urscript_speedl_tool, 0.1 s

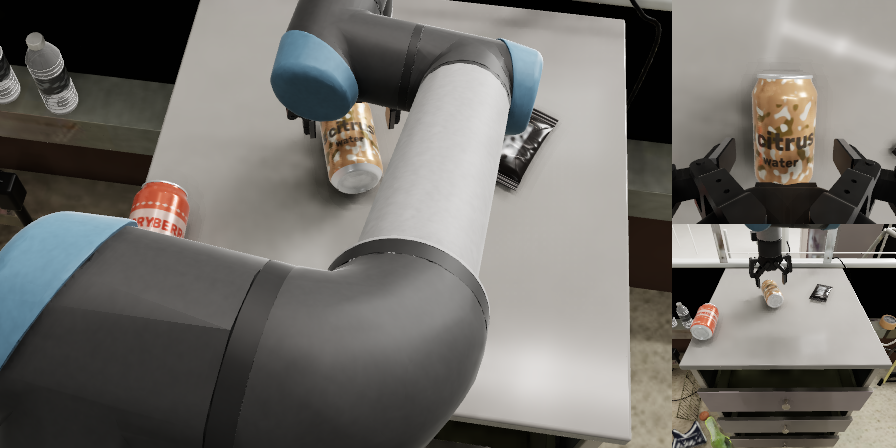R 17 836 599, 0 100 0, 99 0 14, 85. Camera 909, 0 87 49, 100 0 0

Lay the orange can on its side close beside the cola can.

speedl(in_tool([0.009, 0.004, 0.075, 0.00, 0.00, 0.00]), a=5)
rq_move(0)
